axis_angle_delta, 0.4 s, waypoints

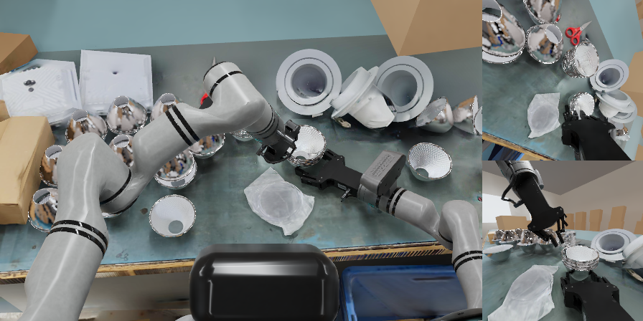R 469 -148 18, 63 71 -31, 74 -67 -1, 61. L 446 -91 108, 31 -35 -89, 66 -60 46, 13. Camera -82 12 879, 55 -1 -84, -2 -100 0

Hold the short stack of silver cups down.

right position: 0.6 0.9 -0.2; rotation: -0.10 0.87 0.48 0.3; gripper: 6.2
left position: 0.2 -0.2 -0.8; rotation: -0.53 0.43 0.73 0.4; gripper: 0.9
